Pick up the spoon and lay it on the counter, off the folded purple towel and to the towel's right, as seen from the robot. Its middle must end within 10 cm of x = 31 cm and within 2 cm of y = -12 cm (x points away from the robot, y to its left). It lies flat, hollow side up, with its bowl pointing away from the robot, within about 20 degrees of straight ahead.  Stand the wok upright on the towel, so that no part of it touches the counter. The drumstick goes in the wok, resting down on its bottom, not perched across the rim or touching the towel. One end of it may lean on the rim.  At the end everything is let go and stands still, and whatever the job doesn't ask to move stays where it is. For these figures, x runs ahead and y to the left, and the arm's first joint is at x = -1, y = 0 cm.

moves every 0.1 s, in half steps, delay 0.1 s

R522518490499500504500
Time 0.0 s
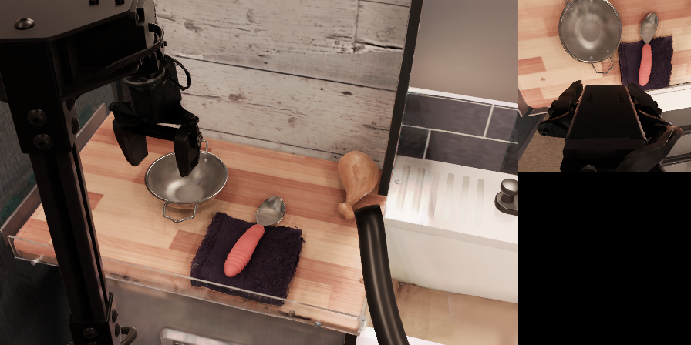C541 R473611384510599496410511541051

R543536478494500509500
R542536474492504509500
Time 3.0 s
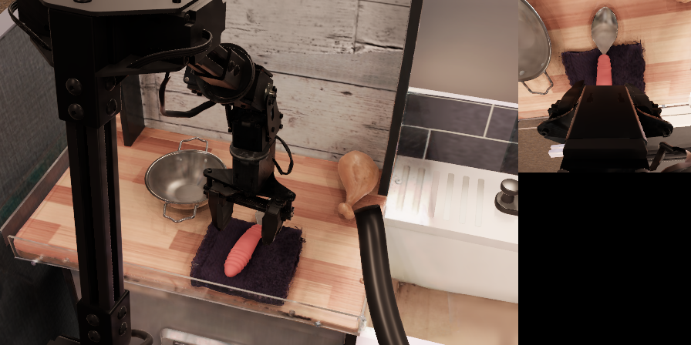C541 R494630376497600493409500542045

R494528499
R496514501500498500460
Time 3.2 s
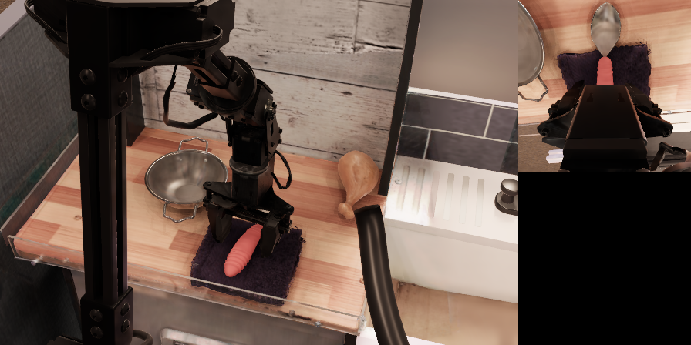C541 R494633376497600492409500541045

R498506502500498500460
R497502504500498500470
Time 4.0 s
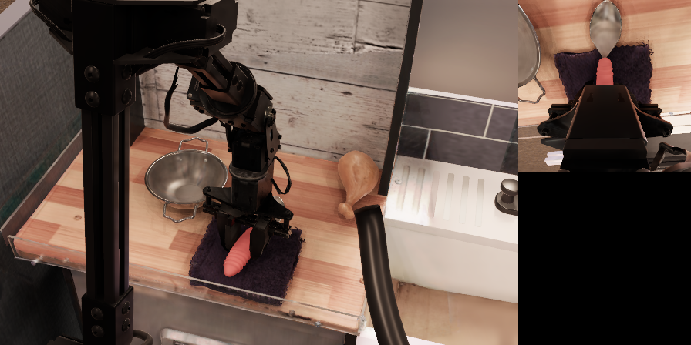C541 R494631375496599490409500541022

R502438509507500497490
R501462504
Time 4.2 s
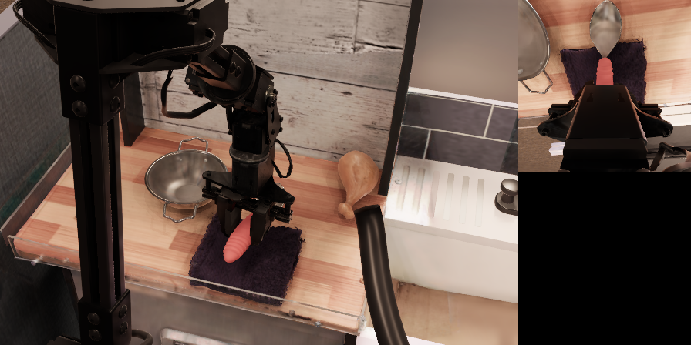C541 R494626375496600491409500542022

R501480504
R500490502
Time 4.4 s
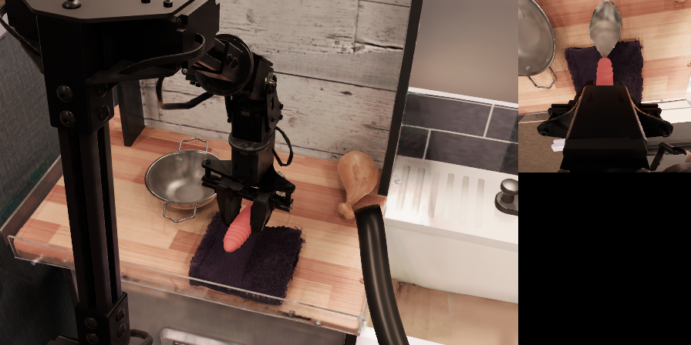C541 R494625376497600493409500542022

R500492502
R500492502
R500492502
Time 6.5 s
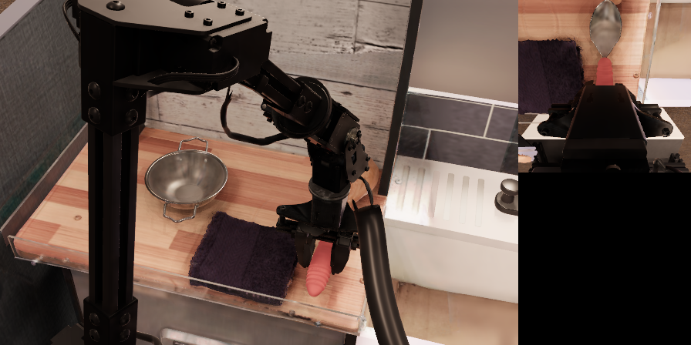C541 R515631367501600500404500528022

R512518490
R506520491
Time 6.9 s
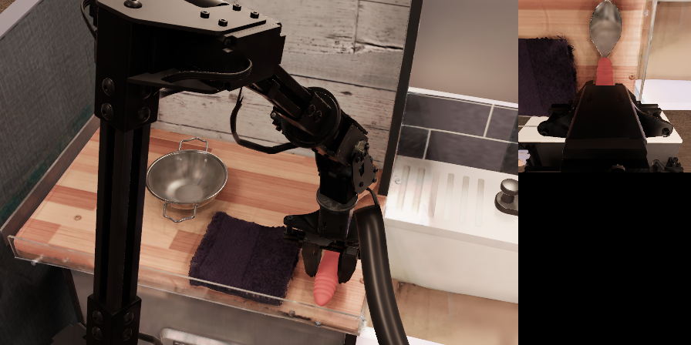C541 R516633366501600501404501529022

R501514494500500500514
R501508494500500500509
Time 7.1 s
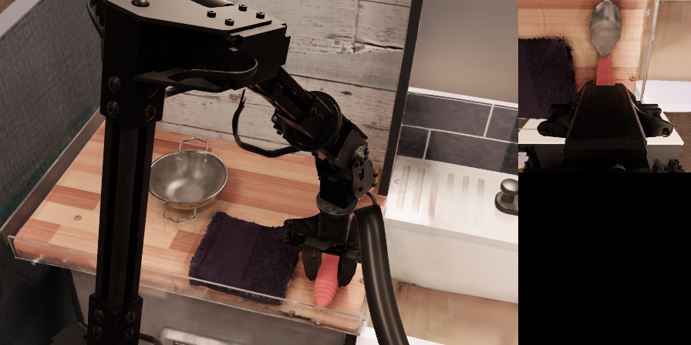C541 R516634366501600501404501529024

R501508494498500502506
R501508494
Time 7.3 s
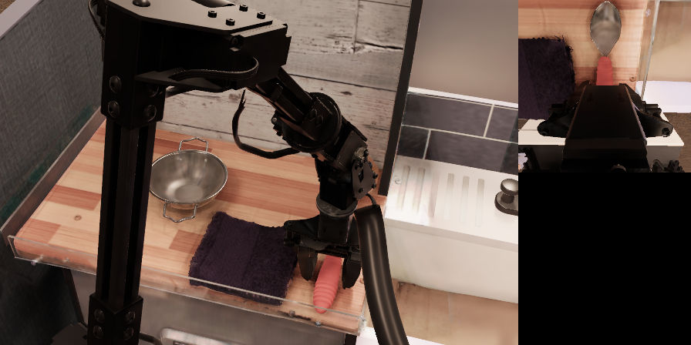C541 R516634366501600501404501528031

R501506494
R501504496
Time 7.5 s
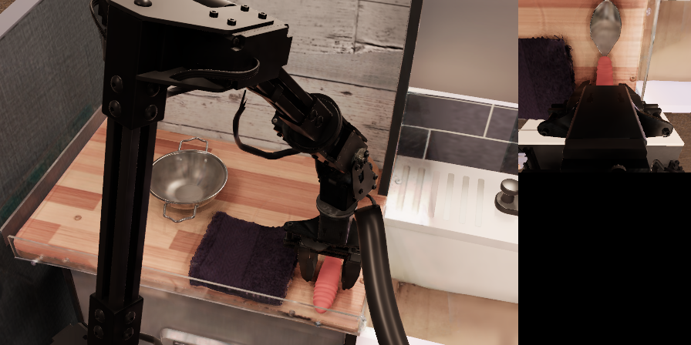C541 R516635366500600500404500528031

R501504496
hold
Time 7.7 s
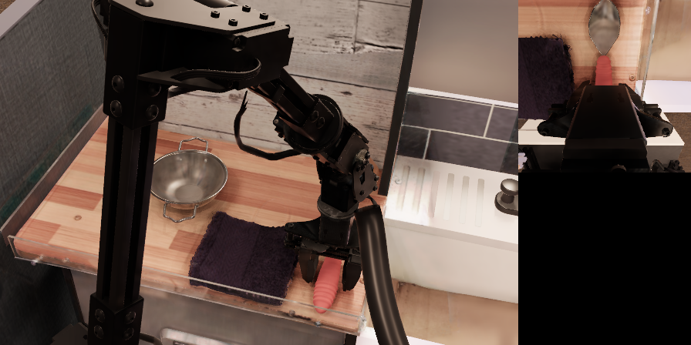C541 R516635365500600500404500529031

hold
hold
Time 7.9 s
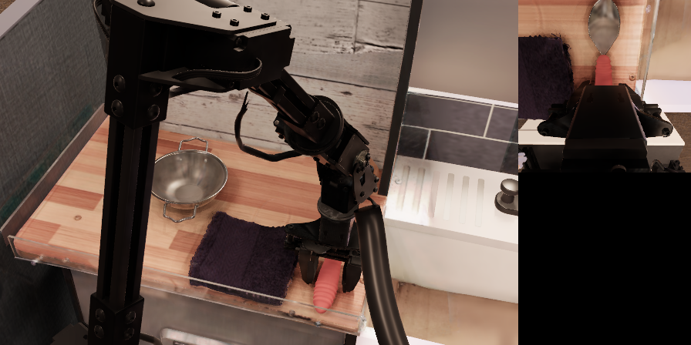C541 R516635365500600500404500529031

hold
R493468513502500502500
R485438525504498503500
R469450545505498507500
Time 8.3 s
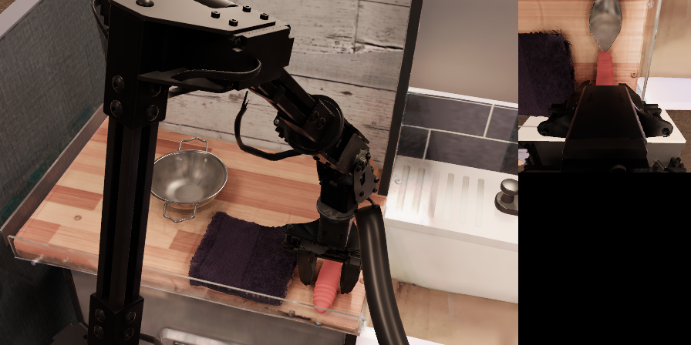C541 R515631365497600498405498530031

R455472560508498512500
R445490558503494515500
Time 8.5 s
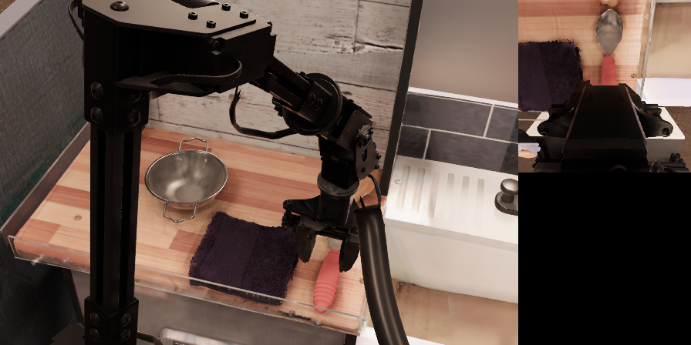C541 R512627372493600503405493530031

R443492558503494515500
R441496562503496517500
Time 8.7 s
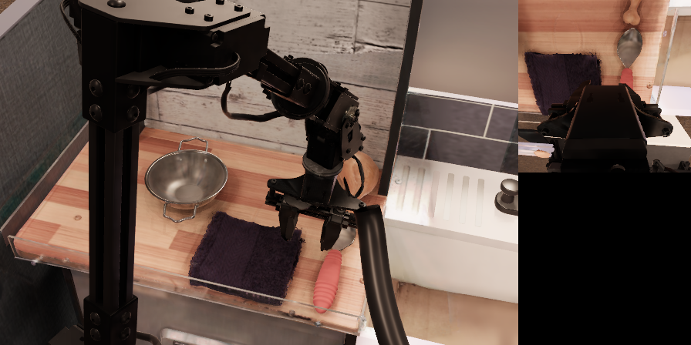C541 R508627375489599504405489529031

R443496560503496515500
R442496556501494515495
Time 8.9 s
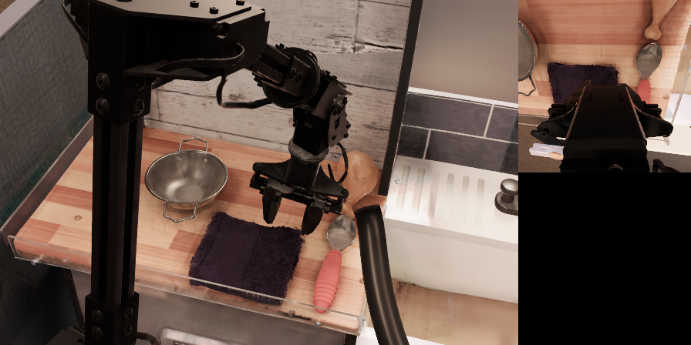C541 R504627381484599506406483529031

R445494550501496515495
R450496545502496511500
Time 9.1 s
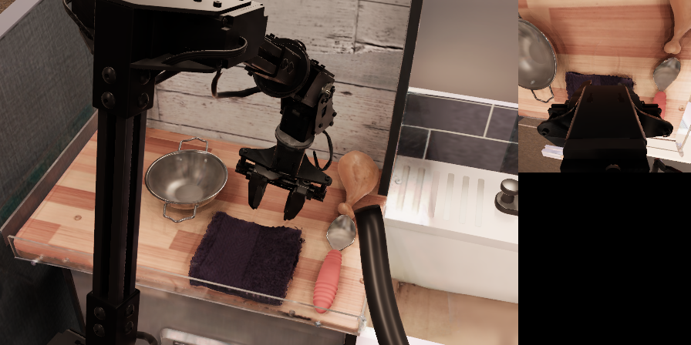C541 R499626387479598507407478528026

R458496536500496510500
R469496524498496508500
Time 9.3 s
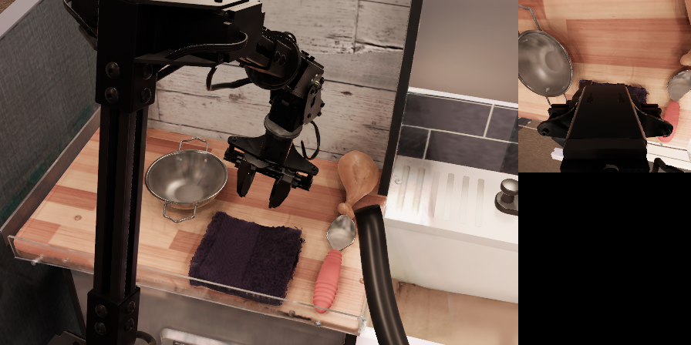C541 R496626390477597507407476527026

R474498519501496506500
R474498519501498506500
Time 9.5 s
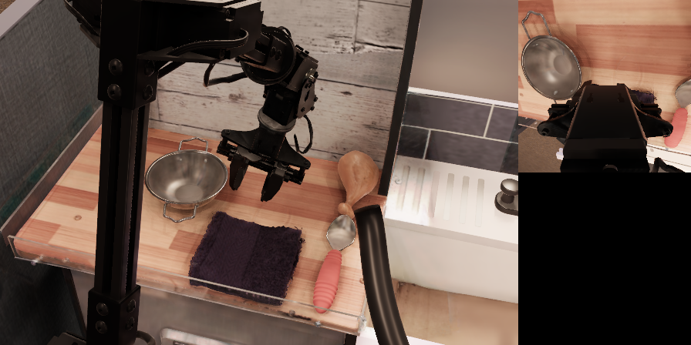C541 R495626392475596508407474527026

R474496519
R474496517499496504500
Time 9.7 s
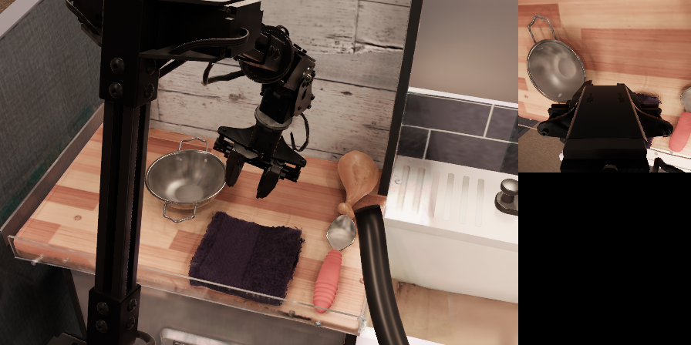C541 R494626393475596508408473527026

R474496515499496506500
R476496516499498506500
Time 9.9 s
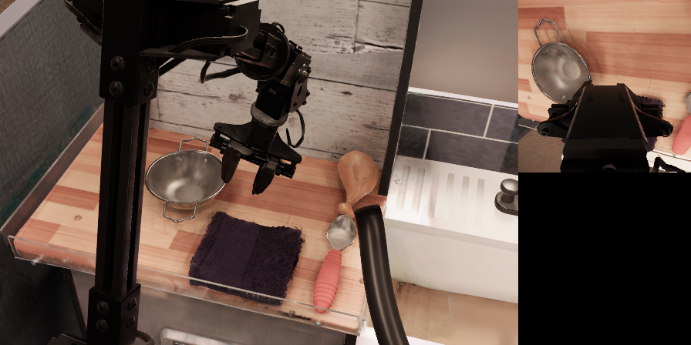C541 R493626394473596508408472527026

R476496516
R477496514499498504500
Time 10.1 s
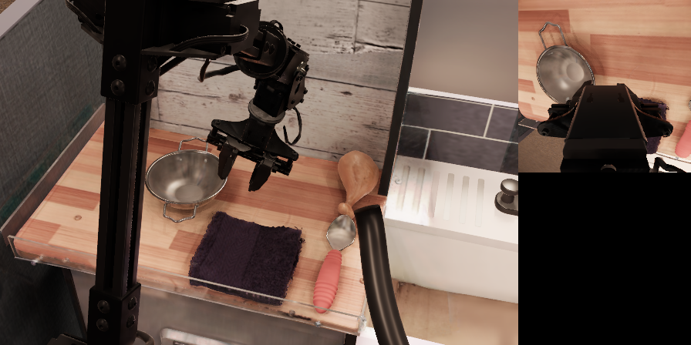C541 R492626395473596509408471527026

R480498508
R485498505
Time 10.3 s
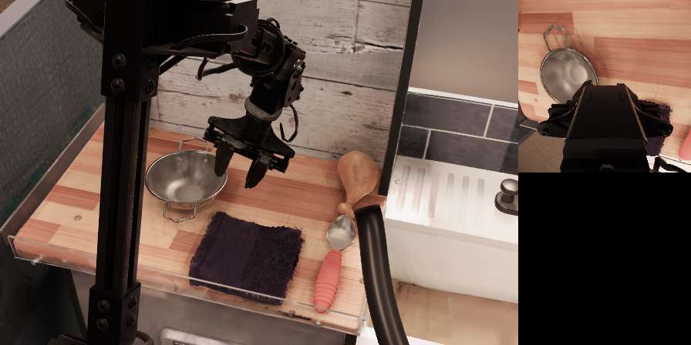C541 R491626396472596509408471527026

R487496504
R487496504
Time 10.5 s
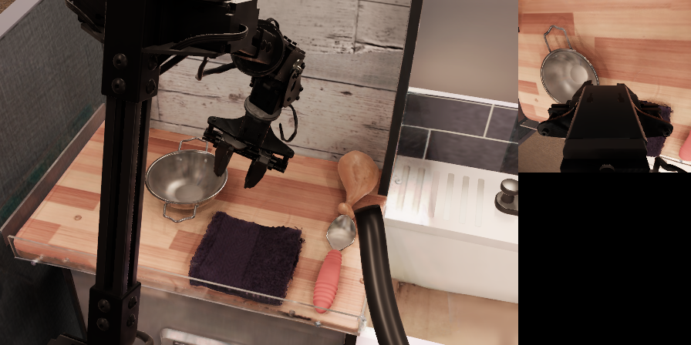C541 R491626396472596509408471527026

R487496504
R487496504
R489498502
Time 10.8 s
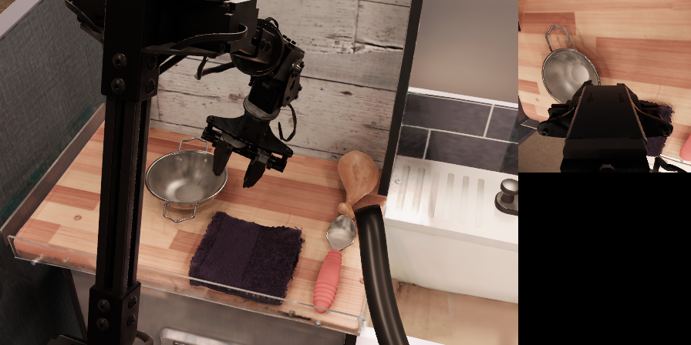C541 R490625396471595508408470526026

R494498501
hold
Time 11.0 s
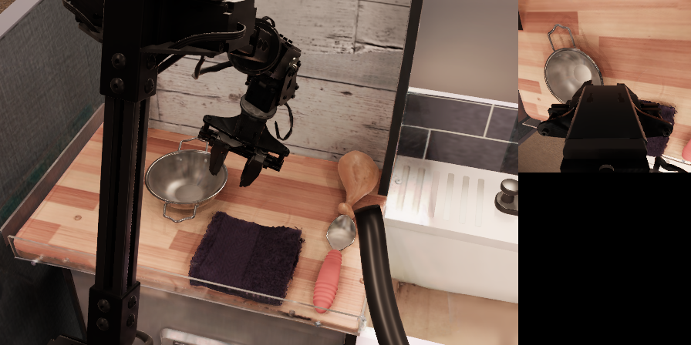C541 R490625396471595508408470526026

hold
hold
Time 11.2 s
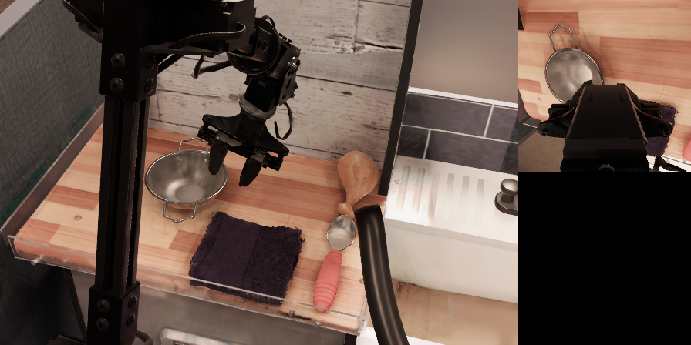C541 R489626396471595508408470526026

R492522500
R483542503
R488534500
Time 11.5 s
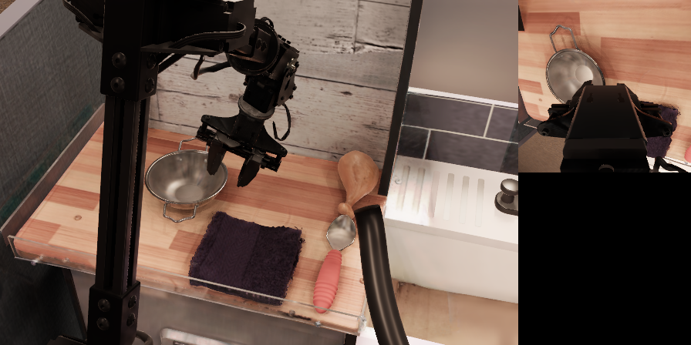C541 R488628397471595509409469526026

R491526496
R494522499
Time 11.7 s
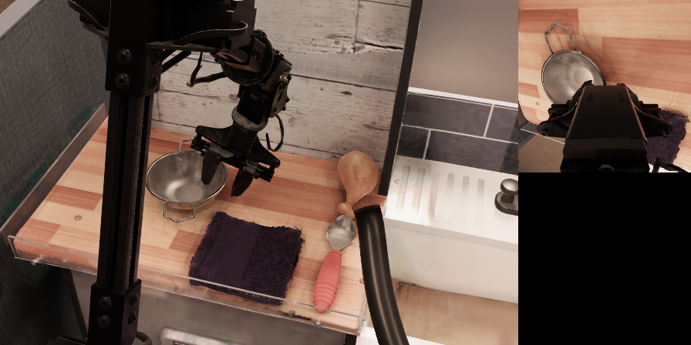C541 R487630397470595508409469527026

R496518497500500500474
R498510498500498500474
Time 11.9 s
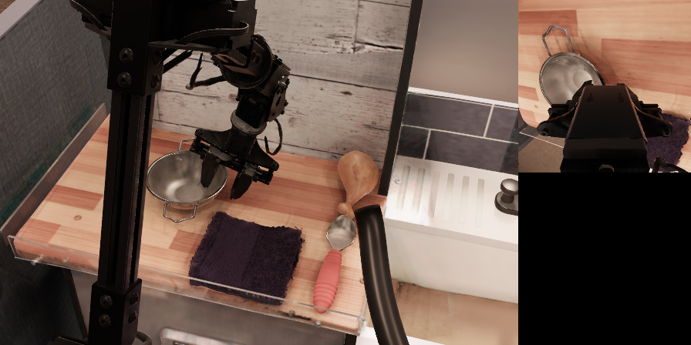C541 R487632397470595507409469527013

R500504498502498500488
R500504498502498498495
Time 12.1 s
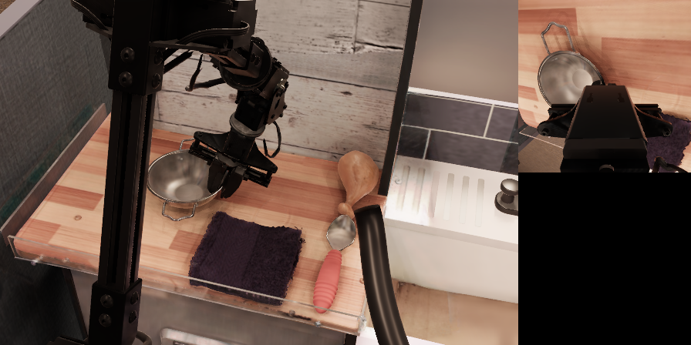C541 R486632397470595507409469527006

R502504498500500498495
R502504498500498498495
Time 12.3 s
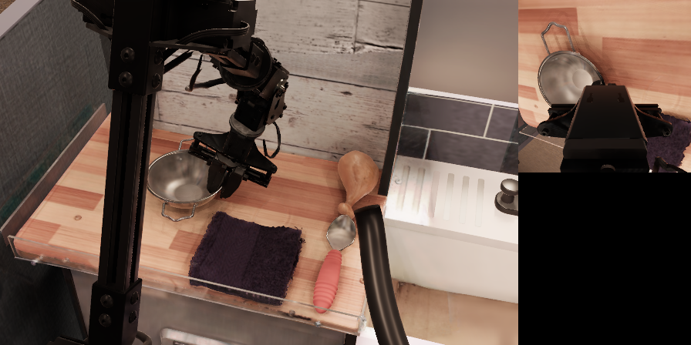C541 R486632397470595508409469527006

R502472500
R504436503
R504450503
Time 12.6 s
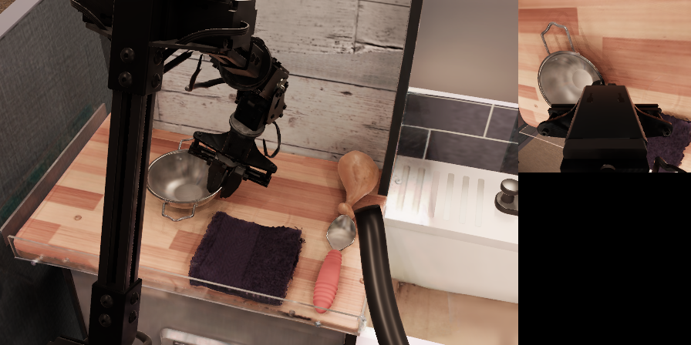C541 R486629396469595505409468527006

R504470509507500497495
R502490500
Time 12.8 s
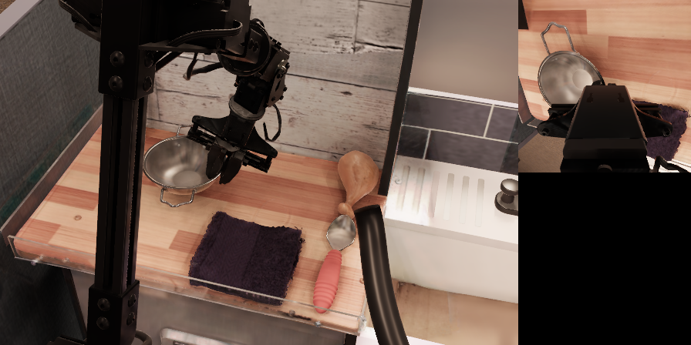C541 R486626397469595507409468526006

R502492500
R502492502
R502492500
R502494498
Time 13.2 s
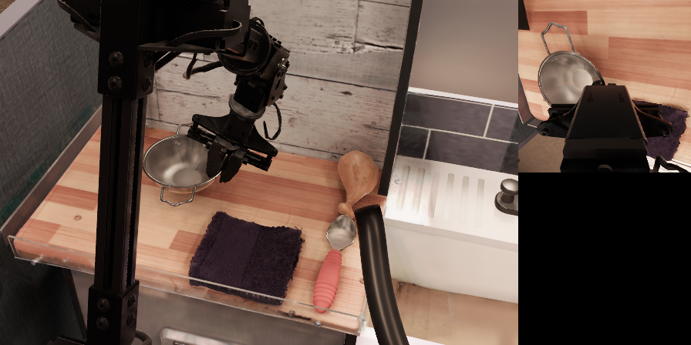C541 R486626397470595508409469526006

R502496500
hold
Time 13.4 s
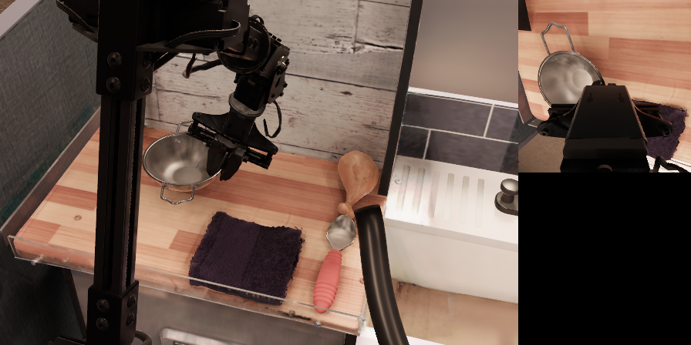C541 R487625397470595508409469526006

hold
R519502477
R535504456500502498495
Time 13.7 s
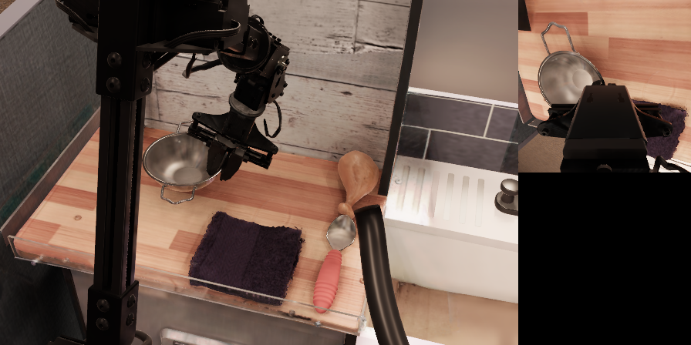C541 R486625396470595508408469525006

R544500442
R553498437
